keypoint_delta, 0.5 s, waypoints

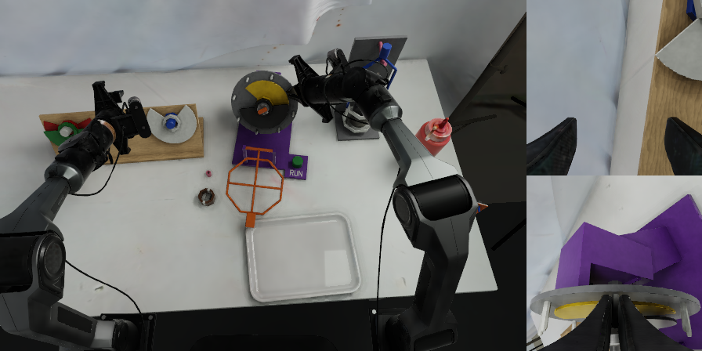R 67 687 532, -52 70 48, 51 71 -48, 5. L -332 690 491, -2 55 84, 14 83 -54, 59. Camera 871, -1 91 42, 100 1 0

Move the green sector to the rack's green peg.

R498499500502504495497496500 L441510474515507493496505501
